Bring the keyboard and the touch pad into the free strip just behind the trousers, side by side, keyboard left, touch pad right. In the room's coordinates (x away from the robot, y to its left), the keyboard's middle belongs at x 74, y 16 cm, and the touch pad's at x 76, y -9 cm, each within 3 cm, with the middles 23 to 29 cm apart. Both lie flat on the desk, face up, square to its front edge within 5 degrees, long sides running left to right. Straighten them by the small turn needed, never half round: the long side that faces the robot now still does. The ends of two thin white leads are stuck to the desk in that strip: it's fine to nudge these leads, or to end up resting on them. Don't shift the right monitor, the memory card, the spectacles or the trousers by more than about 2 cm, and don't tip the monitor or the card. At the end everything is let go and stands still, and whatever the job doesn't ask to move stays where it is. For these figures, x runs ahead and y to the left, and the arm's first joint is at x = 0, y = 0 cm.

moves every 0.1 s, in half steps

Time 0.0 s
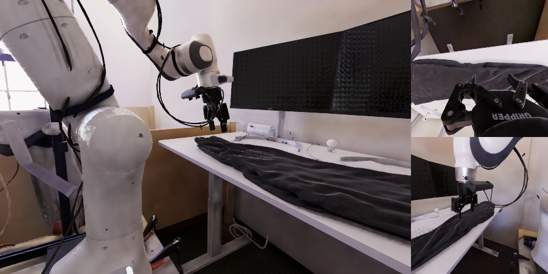C511 R515529440519598503456506590088e435436343

R500498528502484498474
R501498554504470496474
R499498584506456494477
R500500600506448494487
R501502580504460496500
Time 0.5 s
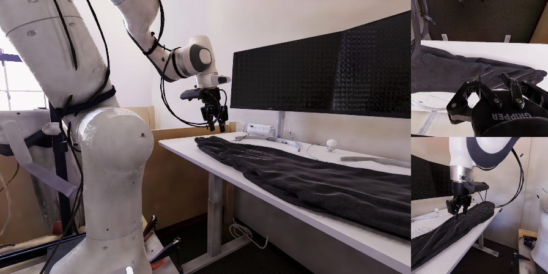C511 R514529449521597510440505580062e439435345

R503504582504462496500
R505504588504458494500
R503502576504464496500
R501504586504462496500
R503506594504460496500
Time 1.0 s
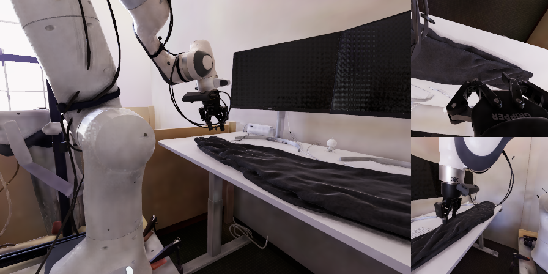C511 R514530462520596517424504565062e446434350

R503506584504464496500
R503510590506462496500
R503510596506460496500
R503508588506464496500
R503510594506462498500
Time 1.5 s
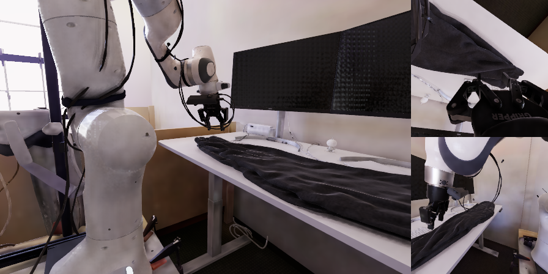C511 R514532476517595525412504547062e455435358

R504512600506458498500
R503512592506462498500
R502514598506462498500
R502516604508460498500
R501512594508464500500
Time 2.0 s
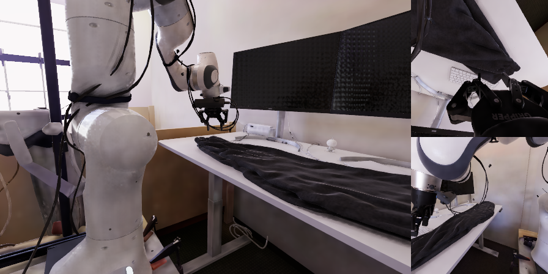C511 R514534491512594531404503526062e464437367

R502516598508460500500
R502516604508458500500
R499514594508464502500
R500516600510462504500
R498518604510458504500
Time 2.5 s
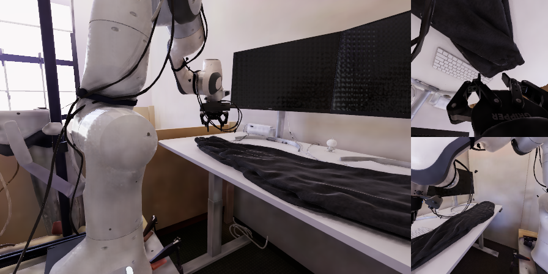C511 R514537504506593536400504506062e472441375

R499514592510464504500
R499516596510462504500
R502518600510458506500
R501514584508466506500
R501518586508462508500
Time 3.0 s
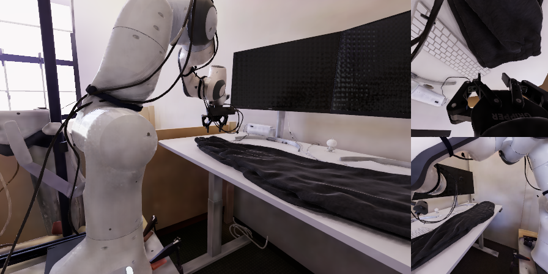C511 R513541520496591541402504481062e483450385

R501520590508456508500
R499520594508450510500
R502524598508446510500
R503526596508446512500
R505524590508448512500
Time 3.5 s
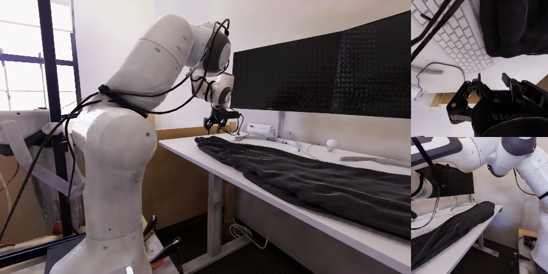C511 R512545534481589541412502453062e492463395

R507518570508460510500
R507516562508462508500
R503516552506464506500
R501514548504466506500
R501510540504474504500
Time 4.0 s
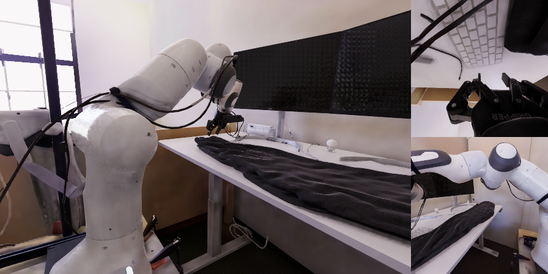C511 R512548542468587538423500436062e498476403

R503512534504478502500
R504512530504478502500
R502512526502478502500
R504512526502478502500
R504514526502480502500
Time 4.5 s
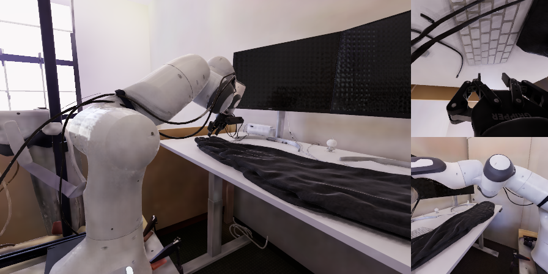C511 R512550546462585535431499427062e498487409

R504512524504482500500
R504510520504488500500
R504508514502492500500
R504504508
R504500504
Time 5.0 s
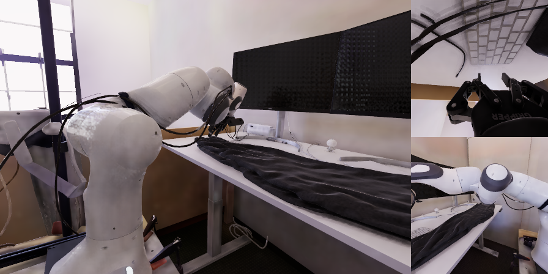C511 R512552548458584533436499423062e495496414

R504500504
hold
Re498504502
Re500498500
Re504492496
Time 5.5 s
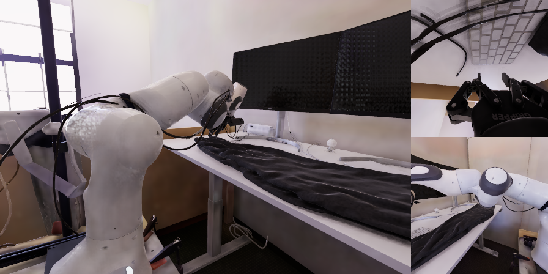C511 R513552549458584533437500422062e494499415

Re504488494
Re506486494
Re506486494
Re506486494
Re506486494
Re506486494
R498498498e506486492
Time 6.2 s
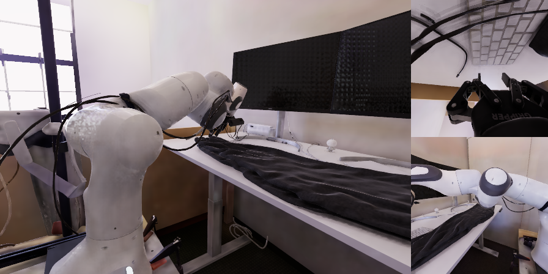C511 R513552549458585533437500422062e494500416

R498496498e506486492
R498496498e506486492
R498502500
R500508502502500502500
R500514504e506504498
R500514504
R500518504504500504500
R502522504504500506500
R502526506506500506500
R502522506506502506500
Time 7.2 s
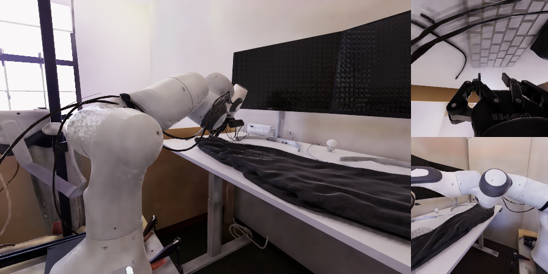C511 R513555549458585532438499422062e494500416

R500520508506502506500
R498518508506502506500
R498516510506502504500
R498518510506502504500
R498520510506502504500
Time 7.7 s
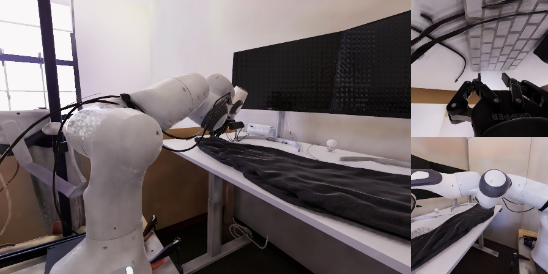C511 R513557549458585533438499422062e495501415

R498520508506500504500
R500520508506500504500
R500520508506502504500
R500520510506502504500
R500522508506502504500
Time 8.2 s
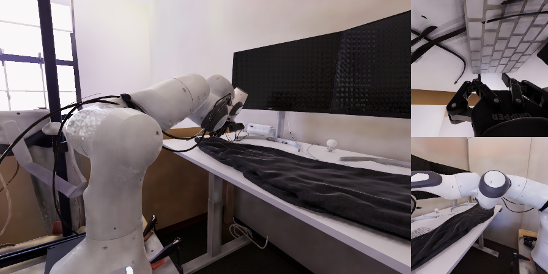C511 R513559549458584533438499422062e495501415

R500522508506502504500
R500500500500500500500
R500500500
hold
hold
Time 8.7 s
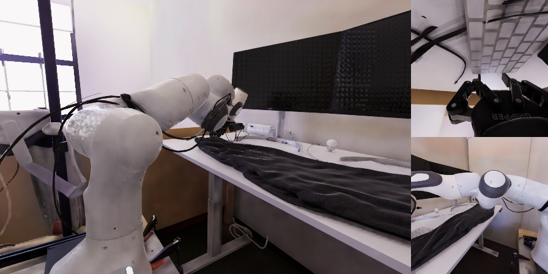C511 R513559549458584533438500421062e495501415

hold
hold
R502500504502502502500
R504500504504502504500
R520500494504504504500
R536502483504506502500
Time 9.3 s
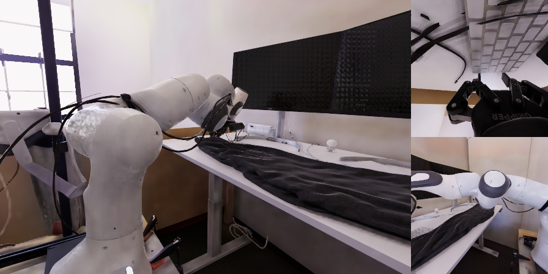C511 R513558549457584533438499421062e495501415

R552504475502510500500
R556506469500510498500
R555504463498510496500
R553502461496510494500
R551502459494512494500
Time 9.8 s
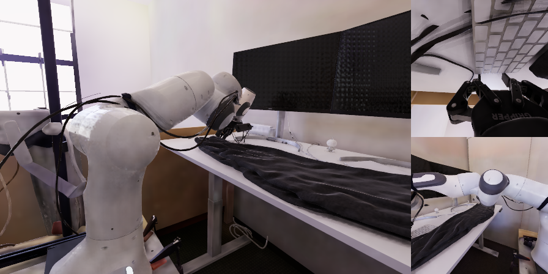C511 R524558545459584536434500425062e500499411

R553504457494512492500
R555506457494514492500
R557508453492514492500
R557508451492514492500
R557508449492514492500
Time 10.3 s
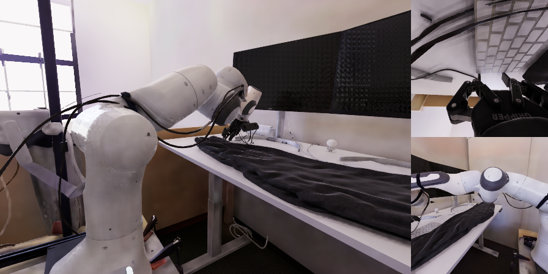C511 R534558539463586536430500429062e504495407

R555508449492516492500
R553508447492516492500
R551508445490514492500
R551508443490512492500
R549508441490512492500
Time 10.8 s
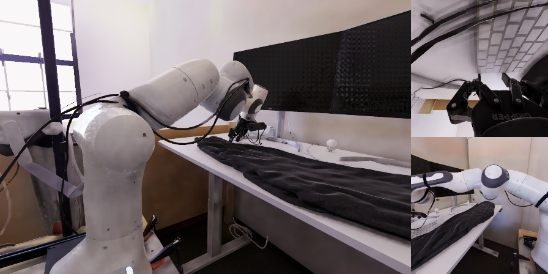C511 R543558533468588535426500433062e507491403

R549508441492512492500
R547508439492512492500
R549508439492512492500
R547508437492512492500
R547508437492512492500
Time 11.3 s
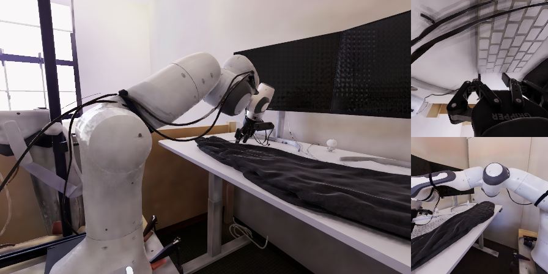C511 R552558525471590534423499436062e509488399

R531508452492510492500
R529506454492510492500
R525506458494510492500
R525506458494510494500
R521506462494508494500
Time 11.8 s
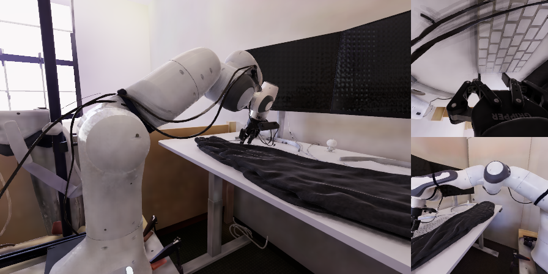C511 R557558520474591532421500438062e510485397

R519508464496508494500
R515508466496508496500
R516508468496508496500
R517506466496508496500
R517506466496508494500
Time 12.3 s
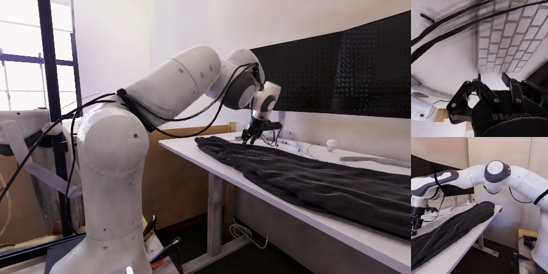C511 R560559517475592532420499439062e511484395

R517506466496508494500
R512506472496506494500
R508506476496506496500
R504506480496506496500
R504506480496506496500
R504506480496506496500
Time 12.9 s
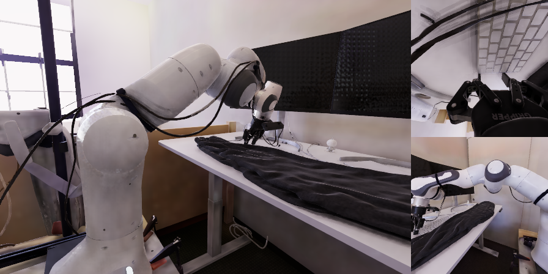C511 R562559515476592531420500440062e511483394

R504506480496506496500
R500508482
R494510486
R488514490
R488514496
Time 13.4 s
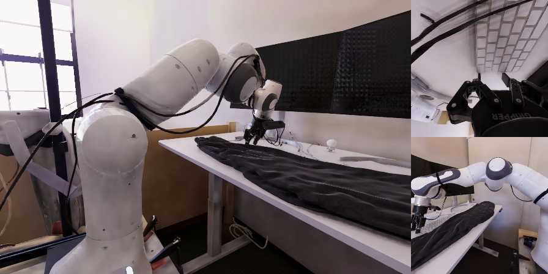C511 R563558513479593531418500442062e511480393

R490512500
R496506502
hold
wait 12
R498484508
R496472512
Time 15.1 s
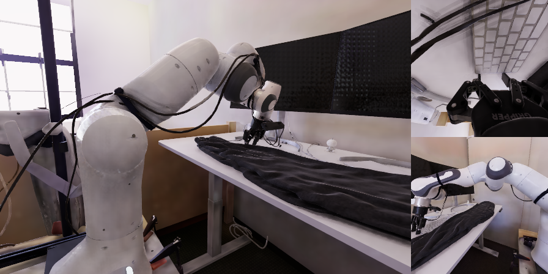C511 R562559513479593530418500442062e511479392

R520450482494504496460
R543432447486508492460
R559438423484510492460
R565450411484510492469
R563466407484508494480
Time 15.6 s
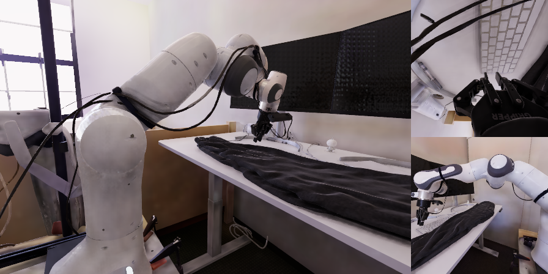C511 R570550507484595528416502446028e510477391

R545482425486506496490
R539492427486506498500
R541494427486504498500
R547492419486504496500
R539490431488502498500
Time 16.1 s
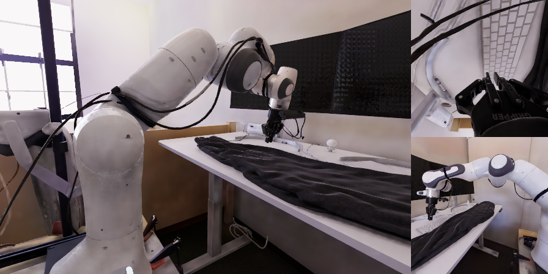C511 R582548493488597522413501450018e512475386

R541488429490502498500
R543490427490502498500
R551492421488500496500
R539492431490500498500
R541492431490500498500
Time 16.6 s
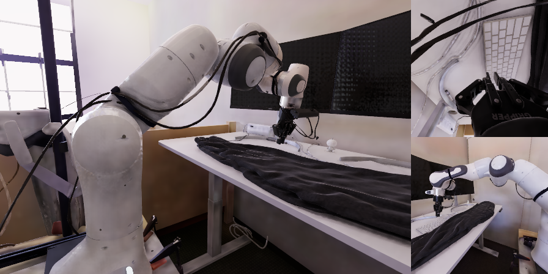C511 R593547481491598519411501454018e514474383

R543494429490500498500
R551494421490500496500
R541494435490498498500
R541496433490498498500
R543498431490498498500
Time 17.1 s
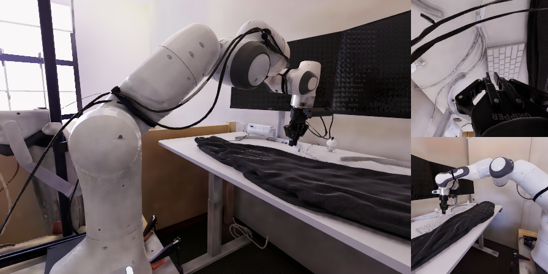C511 R602547470494599514410501456018e516474380

R551502427490500498500
R541504439492500500500
R545508439492500500500
R549512439490500500500
R553516435490500498500
